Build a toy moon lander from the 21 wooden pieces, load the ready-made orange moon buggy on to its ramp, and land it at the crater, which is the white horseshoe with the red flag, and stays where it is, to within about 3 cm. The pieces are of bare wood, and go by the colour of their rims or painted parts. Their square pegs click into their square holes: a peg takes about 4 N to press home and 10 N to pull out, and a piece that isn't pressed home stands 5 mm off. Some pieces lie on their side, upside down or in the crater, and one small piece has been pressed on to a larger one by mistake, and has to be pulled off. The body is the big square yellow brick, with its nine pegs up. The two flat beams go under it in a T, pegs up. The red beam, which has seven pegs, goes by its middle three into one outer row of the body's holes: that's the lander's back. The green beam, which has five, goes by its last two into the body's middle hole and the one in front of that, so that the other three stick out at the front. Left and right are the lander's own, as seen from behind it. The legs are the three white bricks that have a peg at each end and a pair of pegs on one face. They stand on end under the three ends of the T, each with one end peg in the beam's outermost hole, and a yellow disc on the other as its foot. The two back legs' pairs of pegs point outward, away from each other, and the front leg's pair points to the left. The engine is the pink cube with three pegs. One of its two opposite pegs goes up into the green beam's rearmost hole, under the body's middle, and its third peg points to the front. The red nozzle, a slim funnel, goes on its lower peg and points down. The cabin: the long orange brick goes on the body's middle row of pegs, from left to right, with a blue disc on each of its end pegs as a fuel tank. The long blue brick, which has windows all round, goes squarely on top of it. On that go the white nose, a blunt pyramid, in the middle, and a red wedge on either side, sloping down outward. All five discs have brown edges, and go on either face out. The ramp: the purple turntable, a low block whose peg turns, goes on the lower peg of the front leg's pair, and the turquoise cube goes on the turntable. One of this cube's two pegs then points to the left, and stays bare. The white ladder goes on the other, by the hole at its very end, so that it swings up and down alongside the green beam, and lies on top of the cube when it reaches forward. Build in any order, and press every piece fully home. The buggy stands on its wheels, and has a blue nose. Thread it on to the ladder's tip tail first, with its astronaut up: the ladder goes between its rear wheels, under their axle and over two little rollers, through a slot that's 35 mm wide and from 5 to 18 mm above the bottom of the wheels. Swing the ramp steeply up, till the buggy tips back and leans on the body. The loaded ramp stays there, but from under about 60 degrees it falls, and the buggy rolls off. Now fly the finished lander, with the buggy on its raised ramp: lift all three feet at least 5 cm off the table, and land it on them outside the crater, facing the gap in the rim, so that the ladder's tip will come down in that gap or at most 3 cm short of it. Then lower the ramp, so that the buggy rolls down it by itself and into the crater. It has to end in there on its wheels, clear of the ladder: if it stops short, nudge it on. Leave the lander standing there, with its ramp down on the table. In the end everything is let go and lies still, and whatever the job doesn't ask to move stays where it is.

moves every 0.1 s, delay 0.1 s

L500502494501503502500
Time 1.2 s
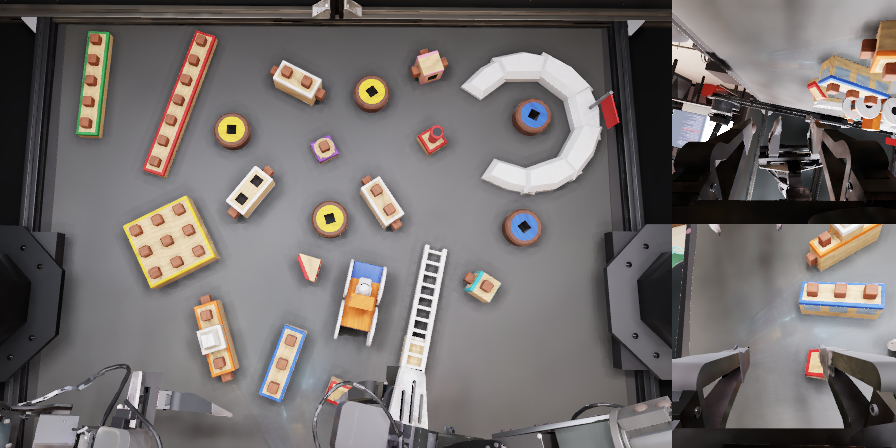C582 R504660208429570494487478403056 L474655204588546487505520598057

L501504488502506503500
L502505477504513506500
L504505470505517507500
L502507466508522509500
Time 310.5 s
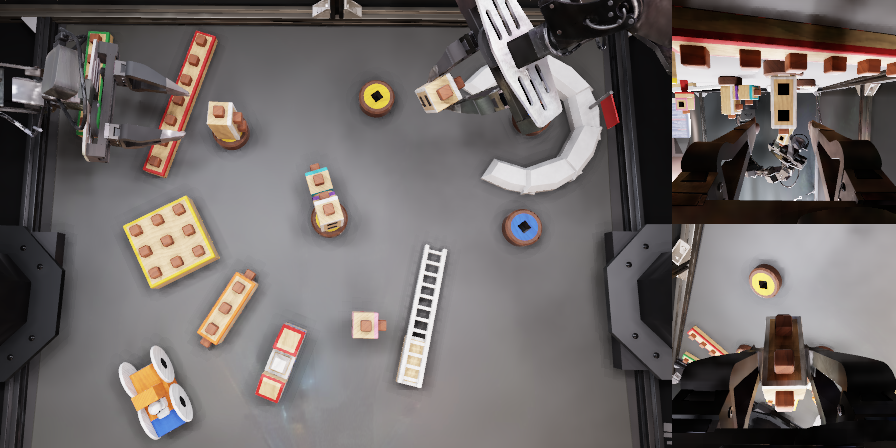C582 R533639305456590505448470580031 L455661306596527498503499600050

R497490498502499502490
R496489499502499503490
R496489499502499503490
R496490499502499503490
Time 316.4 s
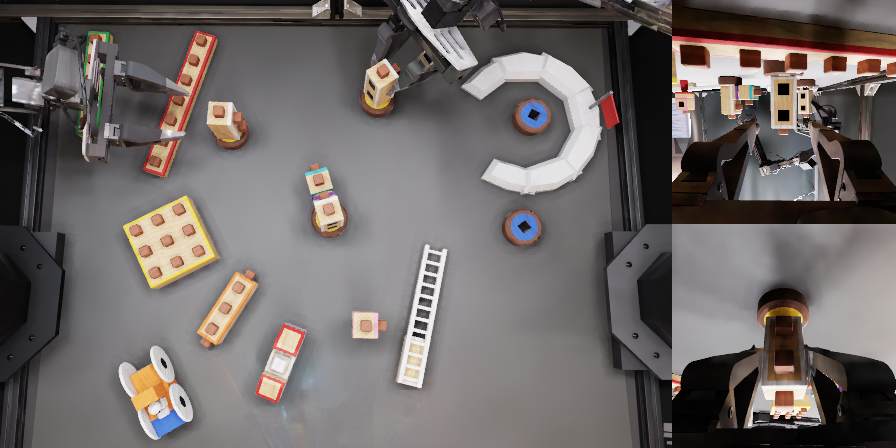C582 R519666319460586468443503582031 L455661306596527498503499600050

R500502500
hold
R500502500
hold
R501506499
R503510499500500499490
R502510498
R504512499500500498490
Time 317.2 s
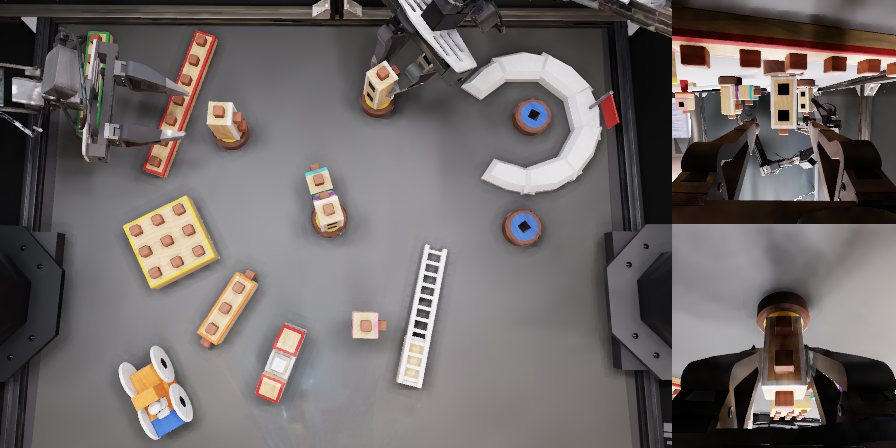C582 R519667319459586469443503582031 L455661306596527498503499600050

R504512498
R505514499501500497490
R505515499
R505515499501500497490
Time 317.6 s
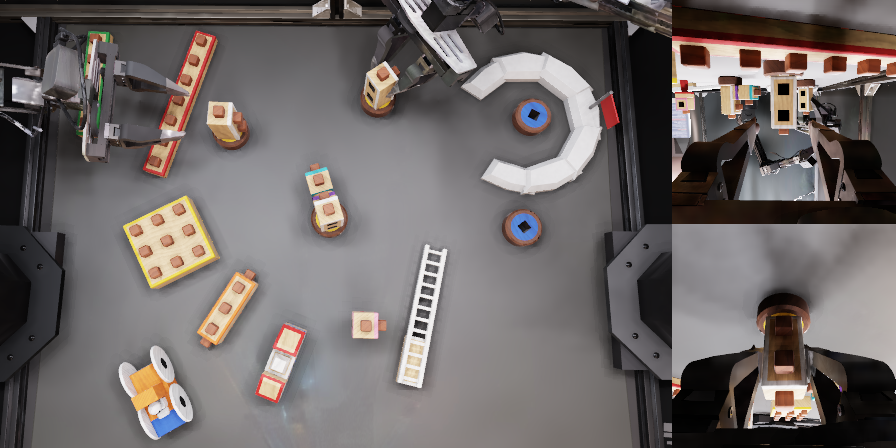C582 R519667319459586469443502582031 L455661306596527498503499600050

R506514499500500497490
R504511500
R503509500501500498490
R503509499
R504510499
R504510500
R504510500
R503511499
R504510500
R504510500
R504510500
R504510501
R503511500
R503510499
R504511500
R504510500
R504511500
R503510500
R504511500
R504510500
R504510500
R503510500
R504511499
R504510500
R503511500
R501498500500500499490
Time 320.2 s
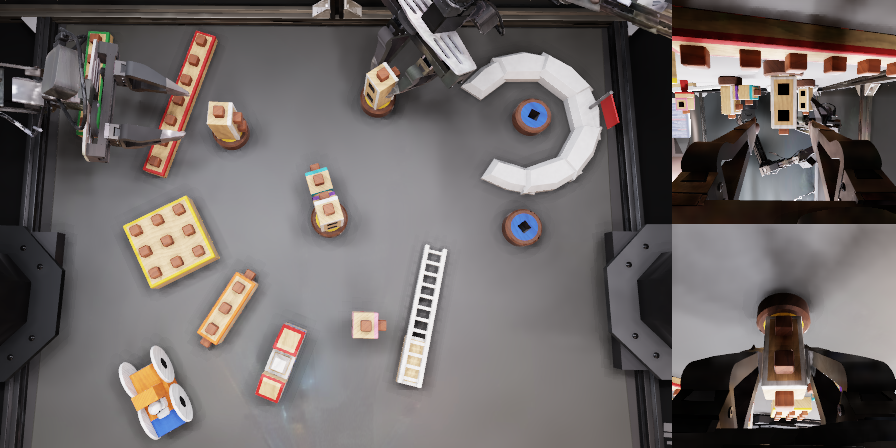C582 R519667319459586470443502582031 L455661306596527498503499600050

R499484502500500500490
R499472497500502500490
R497461493
R494470489503505502490
R493488482502505502490
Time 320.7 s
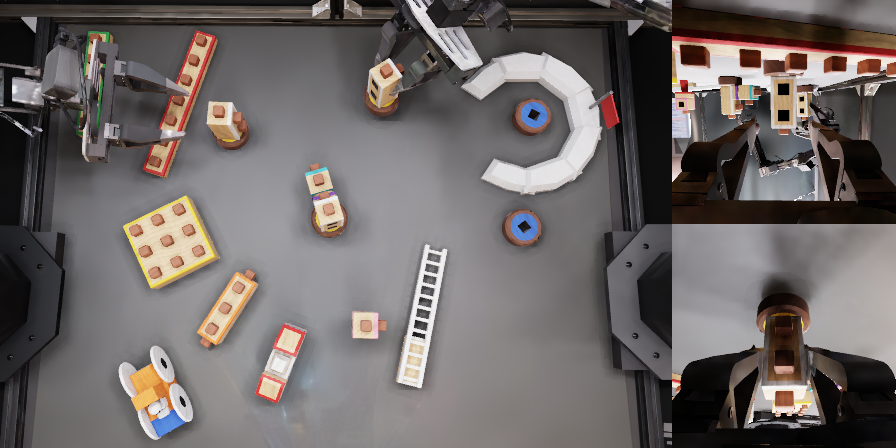C582 R520661317459586470446504584031 L455661306596527498503499600050

R493497484502504502490
R494502489
R495502495
R496503497
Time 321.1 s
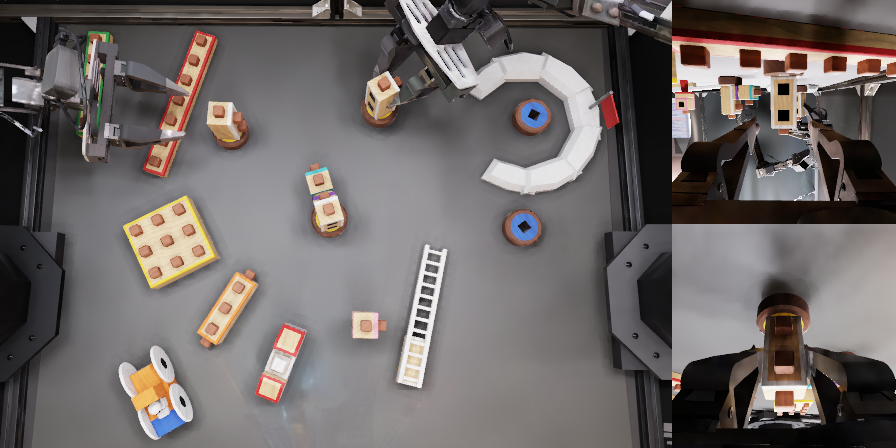C582 R519664314458586472449503586031 L455661306596527498503499600050

R496501497
R496502496
R497504496
R497507496
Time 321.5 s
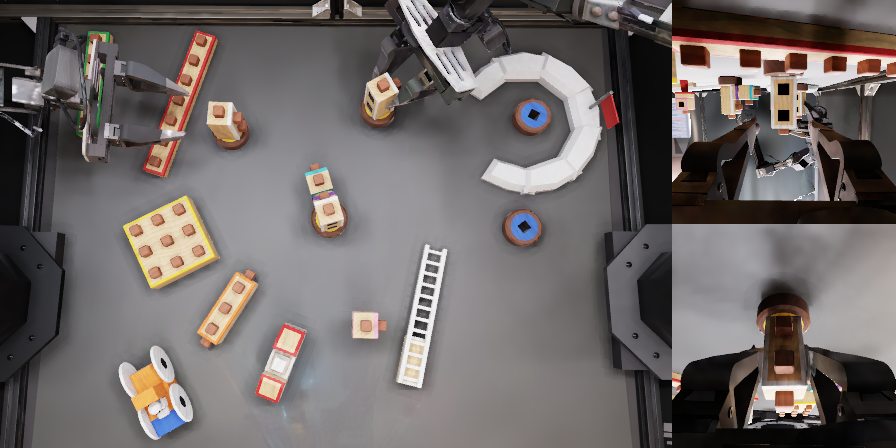C582 R519665314457586473450502586031 L455661306596527498503499600050

R497506497
R497505497
R497504496
R497504496
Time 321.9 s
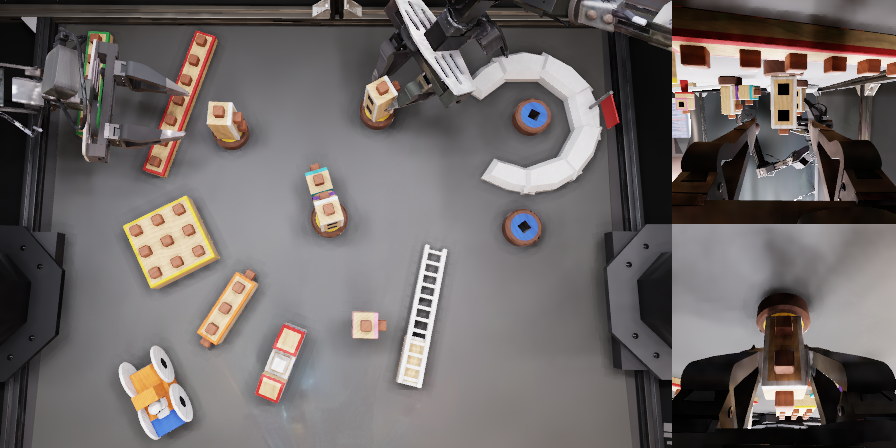C582 R519667314457586473450502586031 L455661306596527498503499600050

R498502496
R498502496
R498501496
R498501496
R498501496
R498501497
R498501497
R498501496
R498501496
R498501497
R498501497
R498501497
R499502496500500499514
R498500497500500499509
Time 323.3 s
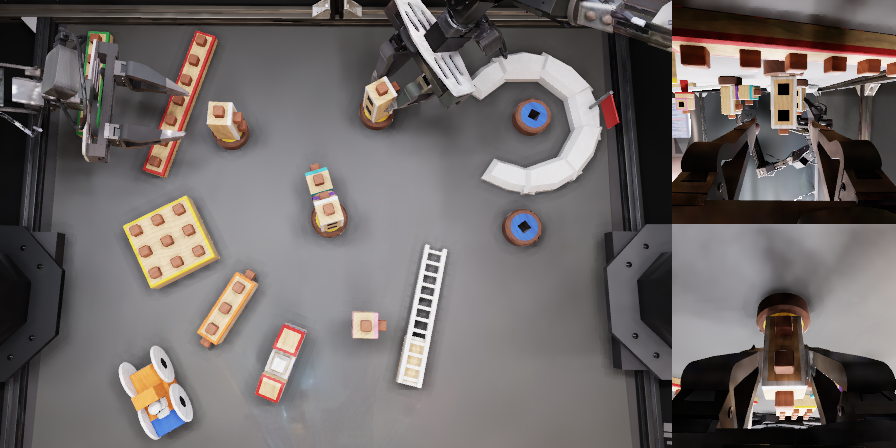C582 R518667314456586473450502586031 L455661306596527498503499600050

R498501497500500499507
hold
R502499504
R501498504
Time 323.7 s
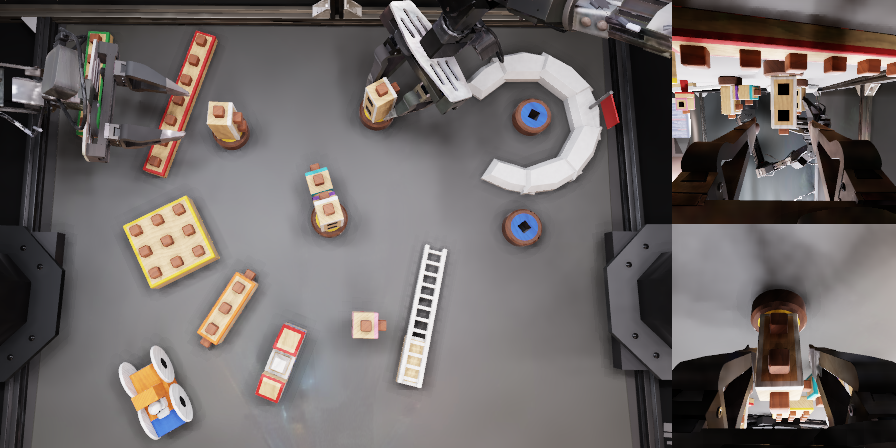C582 R518668312457586473449502586039 L455661306596527498503499600050

R504492505500501501511 L502496496498504501506
R507485507500500501511 L505492493498507502506
R512472510500500501507 L509484488497514503500
R515460515 L512478483497519505500
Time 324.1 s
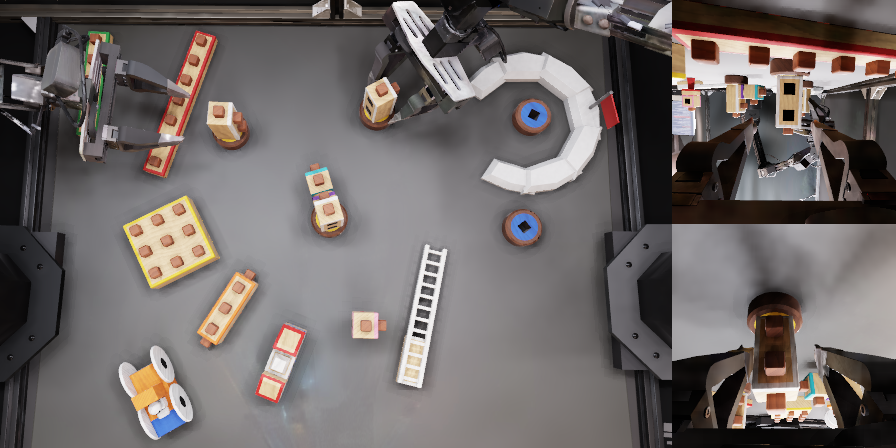C582 R520666312459586470448505586050 L455659303595528489510505599055

R514458516503501502500 L510473477497525511500
R512465513503501502500 L506471475497527516500
R506476508 L499474479500526522500
R502484506 L494478483502523526500
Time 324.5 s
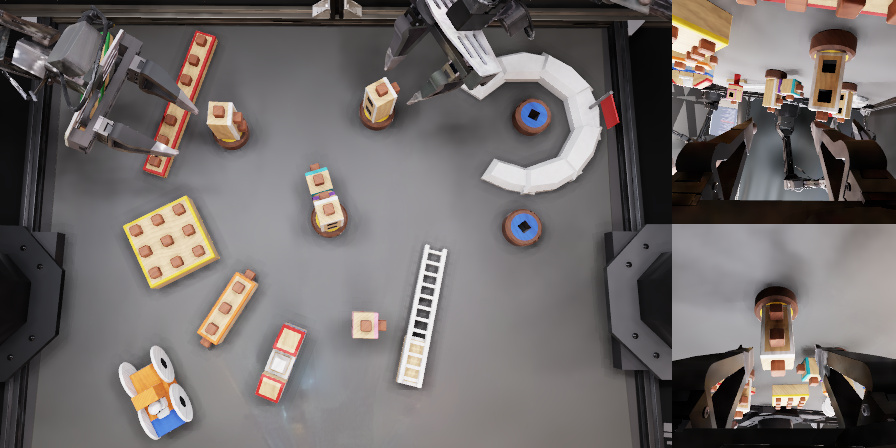C582 R524657315458586471449504586050 L458651294581542459537518591055

R500489505 L488487494507517529500
R500490505 L485493503510513531500
R499489505 L484500515514507532500
R500490505 L485505522517504531500
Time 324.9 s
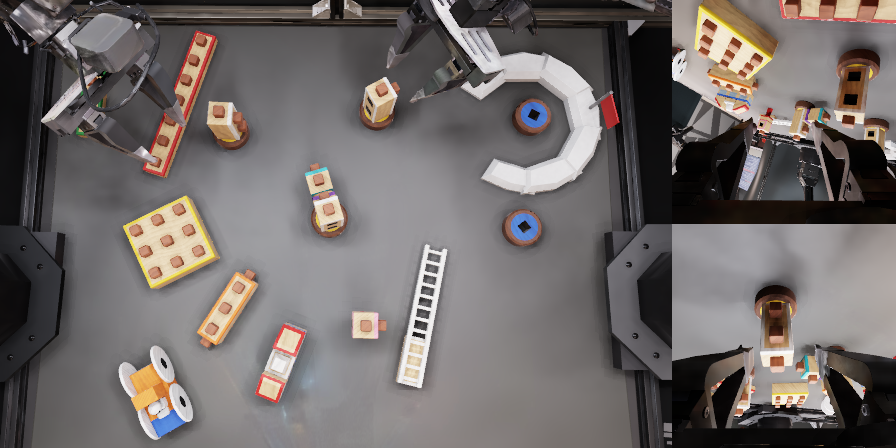C582 R524656316458586472449503586050 L452650293550570450542531585055

R500492504 L488510532521502529500
R500496502 L491513539524501527500
R500497501 L497515546527500525500
L501515551529500523500
